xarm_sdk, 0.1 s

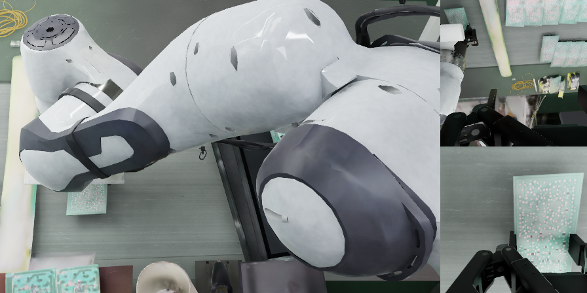R 497 165 24, 1 0 -100, -3 100 0, 58. L 350 360 411, 50 0 -87, 1 100 1, 88. Camera -4 18 852, 56 -7 -82, -4 -100 6
right.set_servo_cartesian([497.5, 165.1, 23.9, -179.8, 0.3, -178.5])
right.set_gripper_position(557)
left.set_servo_cartesian([350.4, 359.7, 411.2, 179.3, 29.9, 178.8])
left.set_gripper_position(849)

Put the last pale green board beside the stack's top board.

right.set_servo_cartesian([495.7, 151.2, 72.3, -179.8, -0.1, -183.1])
right.set_gripper_position(164)
left.set_gripper_position(850)
